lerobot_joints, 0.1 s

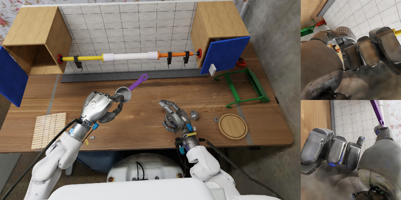R joints -99 -32 -11 -140 45 -3 -21, 404 -80 242, 52 80 29, -64 15 75, 32, tips -46 -144 240, -43 -184 240, -19 -147 138, 2 -149 134, 22 -156 126. L joints 90 26 -4 -132 67 -23 8, 417 75 243, 57 -45 -69, 75 -6 66, 0, tips -63 164 219, -65 173 221, -35 155 128, -17 158 123, 1 165 116. Camera 19 -17 903, 52 -2 -85, -5 -100 0
{"right_j1.pos": -99.5, "right_j2.pos": -32.2, "right_j3.pos": -10.9, "right_j4.pos": -139.9, "right_j5.pos": 45.1, "right_j6.pos": -3.3, "right_j7.pos": -21.3, "right_grip.pos": 34, "right_thumb_x.pos": -46.1, "right_thumb_y.pos": -144.0, "right_thumb_z.pos": 240.4, "right_index_x.pos": -42.6, "right_index_y.pos": -183.8, "right_index_z.pos": 240.1, "right_middle_x.pos": -18.6, "right_middle_y.pos": -147.3, "right_middle_z.pos": 138.3, "right_ring_x.pos": 2.3, "right_ring_y.pos": -149.5, "right_ring_z.pos": 133.8, "right_little_x.pos": 22.3, "right_little_y.pos": -156.3, "right_little_z.pos": 125.7, "left_j1.pos": 89.5, "left_j2.pos": 25.9, "left_j3.pos": -4.5, "left_j4.pos": -132.3, "left_j5.pos": 67.2, "left_j6.pos": -22.5, "left_j7.pos": 7.6, "left_grip.pos": 0, "left_thumb_x.pos": -63.5, "left_thumb_y.pos": 164.3, "left_thumb_z.pos": 218.8, "left_index_x.pos": -65.2, "left_index_y.pos": 172.8, "left_index_z.pos": 221.3, "left_middle_x.pos": -35.3, "left_middle_y.pos": 155.4, "left_middle_z.pos": 127.6, "left_ring_x.pos": -16.7, "left_ring_y.pos": 158.1, "left_ring_z.pos": 123.4, "left_little_x.pos": 1.5, "left_little_y.pos": 164.8, "left_little_z.pos": 116.5}

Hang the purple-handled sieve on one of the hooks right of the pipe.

{"right_j1.pos": -95.9, "right_j2.pos": -29.7, "right_j3.pos": -13.3, "right_j4.pos": -139.6, "right_j5.pos": 48.7, "right_j6.pos": -6.4, "right_j7.pos": -23.6, "right_grip.pos": 37, "right_thumb_x.pos": -46.1, "right_thumb_y.pos": -144.2, "right_thumb_z.pos": 240.3, "right_index_x.pos": -42.4, "right_index_y.pos": -183.2, "right_index_z.pos": 239.9, "right_middle_x.pos": -18.6, "right_middle_y.pos": -147.3, "right_middle_z.pos": 138.3, "right_ring_x.pos": 2.3, "right_ring_y.pos": -149.6, "right_ring_z.pos": 133.7, "right_little_x.pos": 22.3, "right_little_y.pos": -156.3, "right_little_z.pos": 125.7, "left_j1.pos": 85.6, "left_j2.pos": 27.9, "left_j3.pos": -1.7, "left_j4.pos": -131.7, "left_j5.pos": 66.1, "left_j6.pos": -23.9, "left_j7.pos": 2.0, "left_grip.pos": 0, "left_thumb_x.pos": -63.6, "left_thumb_y.pos": 164.1, "left_thumb_z.pos": 219.0, "left_index_x.pos": -65.4, "left_index_y.pos": 173.3, "left_index_z.pos": 221.6, "left_middle_x.pos": -35.3, "left_middle_y.pos": 155.4, "left_middle_z.pos": 127.6, "left_ring_x.pos": -16.7, "left_ring_y.pos": 158.0, "left_ring_z.pos": 123.5, "left_little_x.pos": 1.5, "left_little_y.pos": 164.8, "left_little_z.pos": 116.4}
